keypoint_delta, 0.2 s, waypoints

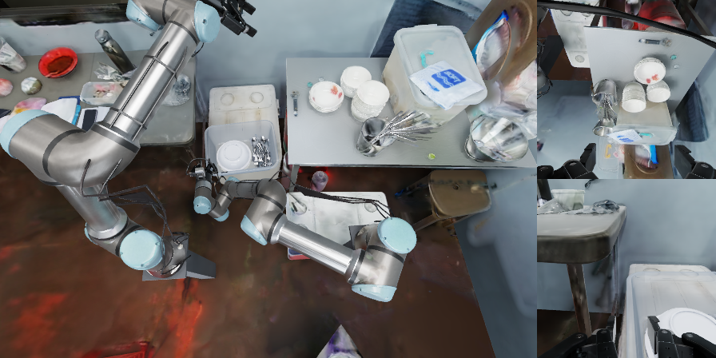R -344 1289 631, -12 38 91, 99 0 13, 40. L -44 553 717, 76 64 4, -6 1 100, 87. Camera 1076, -1 92 38, 100 1 0

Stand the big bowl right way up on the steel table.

R499500501495499498504500500 L500500500500500504500500495
